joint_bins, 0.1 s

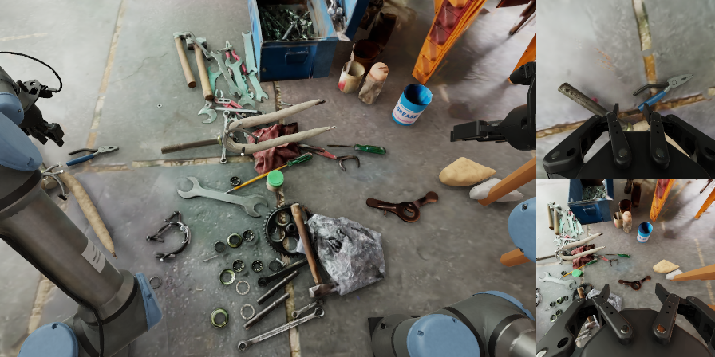R joints -73 -53 -113 -76 82 16, 370 -447 389, 48 0 -88, -1 -100 -1, 87. L joints -55 -119 -92 -59 90 45, 598 640 42, -1 -1 -100, -18 -98 1, 50. Camera 12 -6 880, 47 -4 -88, -2 -100 4

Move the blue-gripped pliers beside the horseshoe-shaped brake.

128 128 128 128 128 128 254 125 129 127 128 128 148 145
